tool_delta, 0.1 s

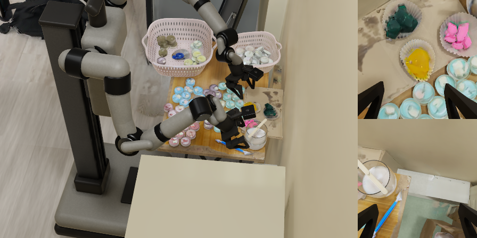R 222 1598 1201, 67 74 5, 8 -1 -100, 89. L 261 1701 1491, 38 87 -32, -67 1 -74, 68. Base. Camera 1782, 0 78 62, 100 0 0

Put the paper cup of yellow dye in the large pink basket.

R500500500500500500501 L504500507500501500499 B500500500
